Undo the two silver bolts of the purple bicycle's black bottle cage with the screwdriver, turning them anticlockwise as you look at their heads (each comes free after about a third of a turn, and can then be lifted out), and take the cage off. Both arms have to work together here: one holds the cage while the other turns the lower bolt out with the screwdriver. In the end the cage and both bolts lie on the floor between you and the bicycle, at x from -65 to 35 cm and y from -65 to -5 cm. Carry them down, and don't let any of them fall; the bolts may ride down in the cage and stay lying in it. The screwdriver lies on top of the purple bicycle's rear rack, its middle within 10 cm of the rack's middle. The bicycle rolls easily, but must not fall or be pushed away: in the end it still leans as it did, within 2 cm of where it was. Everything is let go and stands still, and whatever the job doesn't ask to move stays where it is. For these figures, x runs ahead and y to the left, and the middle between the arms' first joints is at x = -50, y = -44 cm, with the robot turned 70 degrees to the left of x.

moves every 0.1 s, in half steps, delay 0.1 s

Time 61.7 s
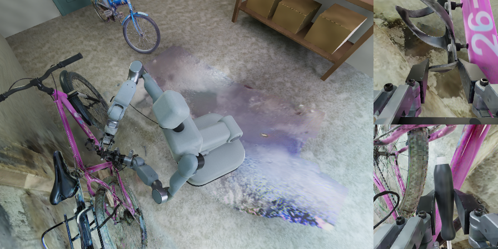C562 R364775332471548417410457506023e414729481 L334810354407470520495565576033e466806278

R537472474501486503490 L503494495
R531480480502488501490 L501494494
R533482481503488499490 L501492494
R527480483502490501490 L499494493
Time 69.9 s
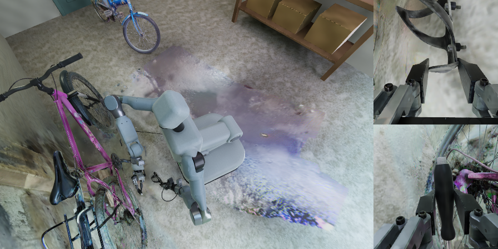C562 R419824284507555416418456465023e379736417 L442915313424558529564562544033e525795249

L504512502e508506507
L502514501
L500512500
L502506501
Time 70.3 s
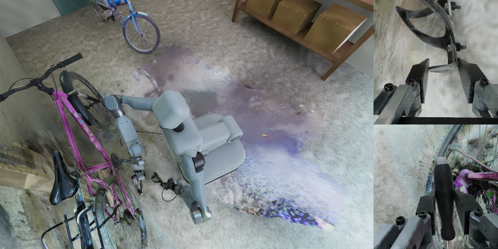C562 R419824284507555416418456465023e379736417 L443917313424558529564562544033e526797250

hold
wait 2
L502506501
L500512500
L500512500
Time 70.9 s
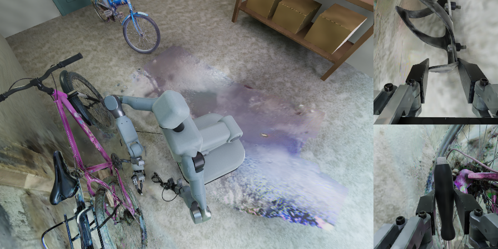C562 R419824284507555416418456465022e379736417 L443918313424558529564562545033e526798251

L500512500
L500514500
L501510498
L501512498
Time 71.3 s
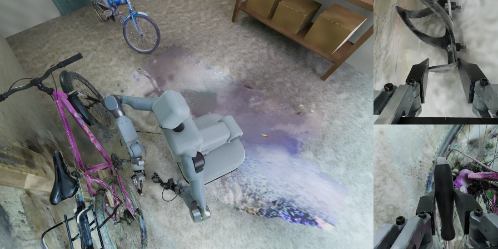C562 R419824284507555416418456465022e379736417 L443921313424558529564562544033e525799252

L501514498
L502512501
L500500500
L500500500500500500490
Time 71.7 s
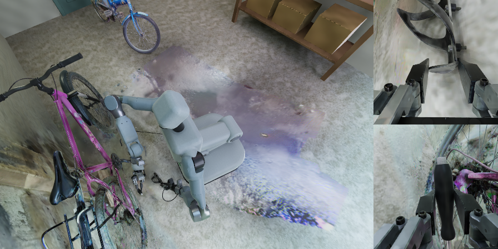C562 R419824284507555416418456465022e379736417 L442922313423557529564563545033e524800253

hold
hold
hold
hold
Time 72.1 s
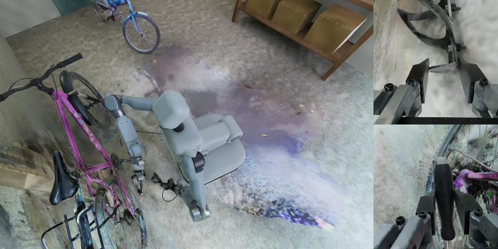C562 R419824284507555416418456465022e379736417 L442922313423557529563563545033e525800253

L502500501500500500514
L502500501500500500513
L508494498500500500509
L515488494
